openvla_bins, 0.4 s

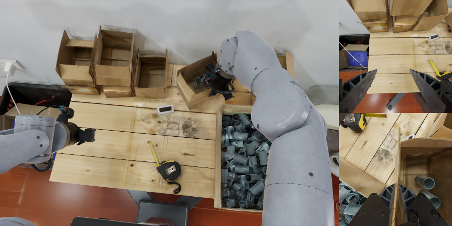R 149 -69 907, -23 44 87, -43 -85 32, 4. L -283 68 780, 3 4 100, 99 10 -4, 78. Camera 942, 0 -35 -94

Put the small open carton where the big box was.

126 139 119 127 108 73 0 94 127 127 129 128 128 255
